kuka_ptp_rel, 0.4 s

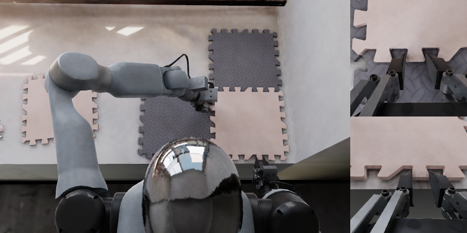R joints -127 69 35 117 19 8 4, 229 -300 13, 85 1 -52, 0 -100 -1, 24. L joints 155 76 -84 -84 -71 18 15, 435 -119 22, 1 -52 -86, -100 0 -1, 32. Camera -20 21 1234, 32 0 -95, 1 -100 0

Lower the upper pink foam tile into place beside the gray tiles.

R: PTP_REL {A1 -0.83, A2 -0.08, A3 0.39, A4 0.99, A5 0.11, A6 -0.17, A7 0.03}
R: GRIP(37.1)
L: PTP_REL {A1 -4.91, A2 -10.39, A3 1.47, A4 -10.20, A5 0.15, A6 0.46, A7 -1.67}
L: GRIP(40.0)
